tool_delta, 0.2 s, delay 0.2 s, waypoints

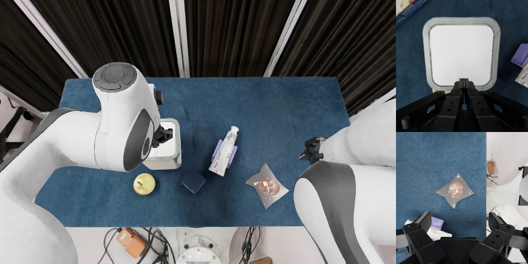R 261 566 109, -1 100 -1, -6 -1 -100, 85. L -130 635 221, 1 100 0, 100 -1 5, 1. Camera 864, 0 93 37, 100 0 0

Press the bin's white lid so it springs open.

L497496540501499500499
